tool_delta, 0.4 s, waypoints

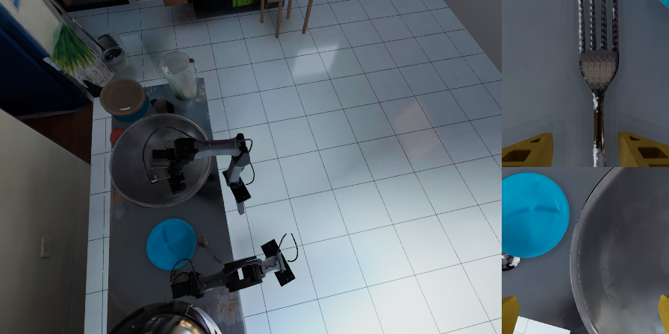R -346 977 335, -43 87 -22, -47 0 88, 93. L -295 1286 -78, -37 93 1, 35 13 93, 39. Camera 1302, 0 93 38, 100 0 0

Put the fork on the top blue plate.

L488509507498497499499
